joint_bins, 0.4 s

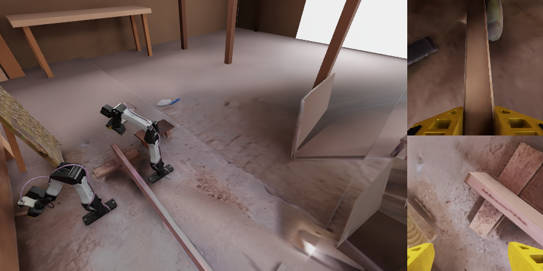R joints 31 87 114 -88 10 90, 282 -90 343, 50 10 -86, -74 -46 -48, 63. L joints 49 87 33 15 -8 -6, 232 534 73, 40 67 -62, 86 -52 -1, 24. Camera -929 185 1176, 57 -53 -63, -68 -73 0

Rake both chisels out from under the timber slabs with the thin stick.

128 128 128 128 128 128 174 129 126 127 128 129 130 0
